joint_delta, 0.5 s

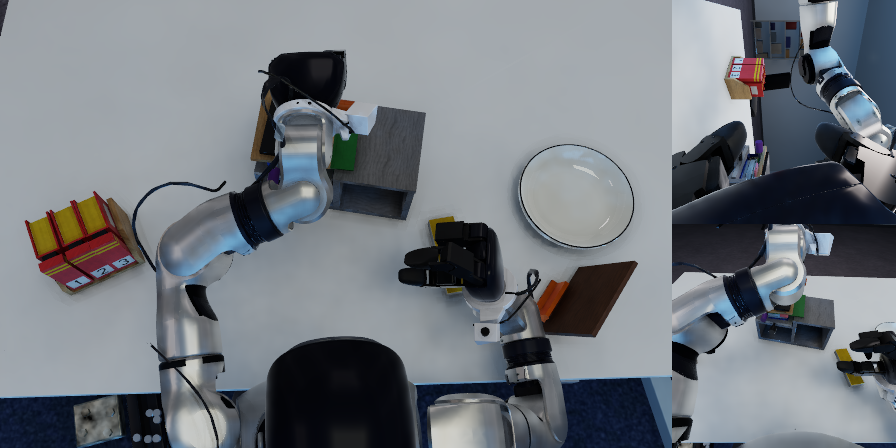R joints 1 -41 5 -4 -14 -68 -31, 195 -96 185, 8 100 -1, 0 1 100, 55, tips -15 50 131, -17 115 128, -49 43 59. L joints -95 22 -59 11 25 68 -38, 398 -6 234, 27 -21 -94, 92 -22 32, 40, tips 9 57 127, 10 106 135, 46 40 57. Camera 1 0 849, 36 -1 -93, -2 -100 0

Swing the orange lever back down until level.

R500500500500500500500506t500500500i500500500 L591723570200485504433518t501495500i501505501
